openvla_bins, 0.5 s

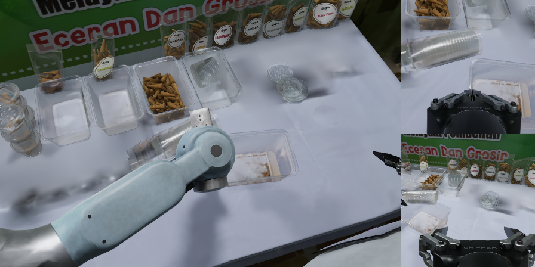R 397 14 749, -48 -27 84, 82 -48 32, 104. L 37 65 876, 10 11 99, 98 -19 -8, 3. Camera 872, 1 -53 -85

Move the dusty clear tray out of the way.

128 128 128 128 128 128 255 79 151 111 129 122 118 0
